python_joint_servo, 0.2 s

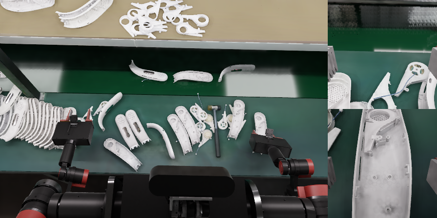R joints 85 -73 -84 -129 10 85 14, 334 -393 66, 64 -11 -76, -16 -99 0, 70. L joints -51 -89 105 -141 27 35 -20, 397 407 127, 94 1 -35, 2 -100 2, 70. Camera -23 56 1202, 38 -1 -92, 2 -100 1
right.servo_j([1.487, -1.276, -1.461, -2.253, 0.183, 1.483, 0.237])
right.gripper.move(0.070)
left.servo_j([-0.885, -1.561, 1.832, -2.467, 0.470, 0.614, -0.342])
left.gripper.move(0.070)

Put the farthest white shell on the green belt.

right.servo_j([1.457, -1.274, -1.482, -2.213, 0.165, 1.414, 0.246])
